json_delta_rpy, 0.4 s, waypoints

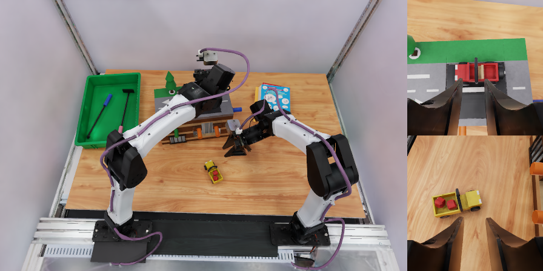R 268 -52 117, -23 88 -42, 97 26 1, 29. L 443 29 264, 88 13 -46, 13 -99 -3, 24. Camera -164 19 960, 51 1 -86, 2 -100 0

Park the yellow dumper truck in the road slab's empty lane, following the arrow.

{"right": {"position": {"x": -23.3, "y": 17.4, "z": -11.5}, "rotation": {"roll": -1.3, "pitch": -0.1, "yaw": 11.7}, "grip": 0.31}, "left": {"position": {"x": -3.3, "y": -0.1, "z": 12.2}, "rotation": {"roll": -1.1, "pitch": -1.7, "yaw": 1.5}, "grip": 0.27}}
